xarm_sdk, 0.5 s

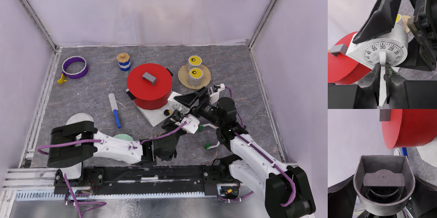R 246 -114 197, 68 71 -19, -9 -17 -98, 79. L 205 -101 197, 92 -39 -2, -36 -82 -45, 9. Camera -150 -31 903, 47 -2 -88, -2 -100 1
right.set_servo_cartesian([245.8, -113.5, 197.1, -100.8, -2.9, -43.4])
right.set_gripper_position(769)
left.set_servo_cartesian([205.2, -101.0, 197.2, -92.4, -63.3, -111.0])
left.set_gripper_position(88)

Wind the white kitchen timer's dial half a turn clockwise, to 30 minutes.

right.set_servo_cartesian([245.1, -113.5, 195.2, -101.3, -2.7, -43.2])
right.set_gripper_position(370)
left.set_servo_cartesian([201.9, -100.4, 198.2, -91.3, -9.9, -113.0])
left.set_gripper_position(0)
